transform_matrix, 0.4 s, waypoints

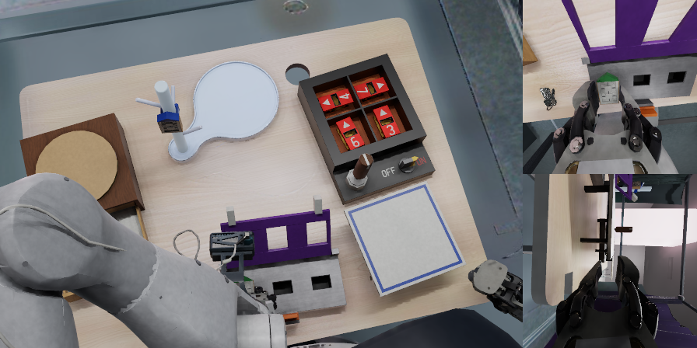R 202 -349 63, 73 68 -7, 5 5 100, 23. L 252 42 65, 39 -5 -92, -14 -99 -1, 36. Camera 128 39 1029, 32 -7 -95, -21 -98 0
right matrix: -0.679 0.051 0.732 0.202 0.734 0.047 0.678 -0.349 0.000 0.998 -0.069 0.063; gripper: 0.023
left matrix: 0.909 -0.138 0.393 0.252 -0.129 -0.990 -0.049 0.042 0.396 -0.006 -0.918 0.065; gripper: 0.036

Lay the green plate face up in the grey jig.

right matrix: -0.679 0.051 0.732 0.202 0.734 0.046 0.678 -0.349 0.001 0.998 -0.069 0.063; gripper: 0.024
left matrix: 0.948 -0.134 0.288 0.256 -0.127 -0.991 -0.041 0.042 0.291 0.002 -0.957 0.060; gripper: 0.000
